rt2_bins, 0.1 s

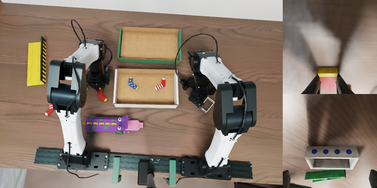R 289 -252 44, -30 -35 -89, 78 -62 -2, 87. L 315 222 14, -35 -1 -94, 2 -100 1, 18. Camera 10 23 925, 31 1 -95, 6 -100 1

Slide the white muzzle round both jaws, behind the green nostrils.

0 126 126 122 128 128 128 9 128 128 128 128 128 128 255
